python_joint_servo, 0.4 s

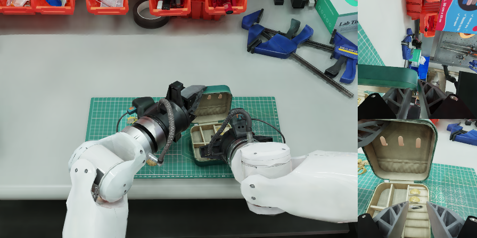R joints -151 42 138 -123 131 0 -50, 512 -129 38, 72 9 -69, 12 -99 0, 26. L joints 73 -97 -81 -103 -109 26 46, 578 -81 124, 72 -68 -14, 18 -2 98, 4. Camera 2 0 850, 57 -3 -82, -4 -100 0
right.servo_j([-2.627, 0.728, 2.404, -2.143, 2.287, 0.004, -0.881])
right.gripper.move(0.026)
left.servo_j([1.267, -1.700, -1.419, -1.800, -1.900, 0.447, 0.796])
left.gripper.move(0.004)

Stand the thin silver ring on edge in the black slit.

right.servo_j([-2.614, 0.714, 2.404, -2.152, 2.285, 0.021, -0.875])
right.gripper.move(0.025)
left.gripper.move(0.017)
